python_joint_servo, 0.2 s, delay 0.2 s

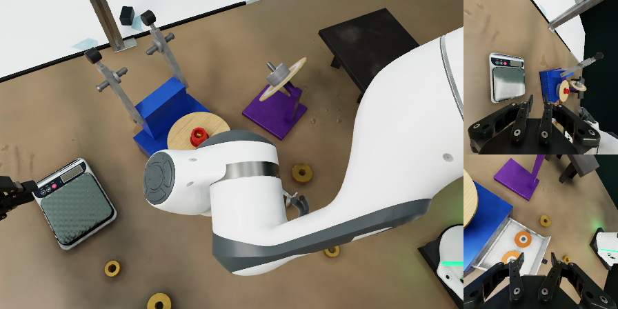R joints 53 24 6 -113 -16 108 107, 300 -151 102, -4 -52 -85, -62 -66 43, 66. L joints 12 -7 -32 -146 -87 142 40, 472 269 220, 26 -70 -66, 10 -66 74, 30. Camera 136 4 788, 39 -18 -90, -42 -91 0
right.servo_j([0.922, 0.427, 0.109, -1.973, -0.287, 1.889, 1.860])
right.gripper.move(0.066)
left.servo_j([0.203, -0.126, -0.554, -2.552, -1.512, 2.484, 0.692])
left.gripper.move(0.030)

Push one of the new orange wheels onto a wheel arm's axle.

right.servo_j([1.004, 0.499, 0.053, -1.874, -0.360, 1.810, 2.168])
